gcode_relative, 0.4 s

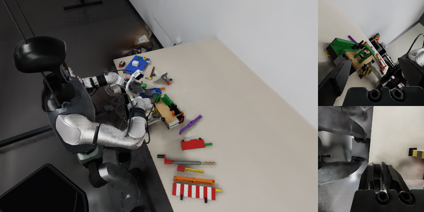R 263 -25 30, -3 28 -96, 100 8 -1, 14. L 334 87 97, 54 -84 4, -56 -32 76, 82. Camera 117 -545 792, 26 58 -77, 92 -40 0

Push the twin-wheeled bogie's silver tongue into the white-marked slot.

T1 G91 G1 X12.8 Y1.2 Z0.1 A0.0 B0.0 C0.0 S0.0
T2 G91 G1 X0.0 Y0.0 Z0.0 A0.0 B0.0 C0.0 S82.0
